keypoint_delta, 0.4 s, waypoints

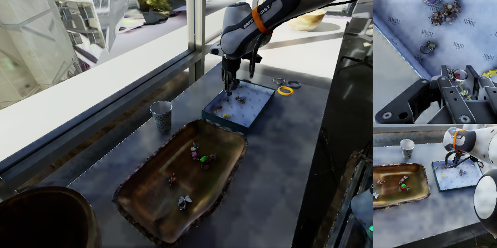R 167 486 775, 1 100 4, 27 4 -96, 29. Camera 574, -3 66 75, 100 4 0

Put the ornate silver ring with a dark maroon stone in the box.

R519513561507502462489498517
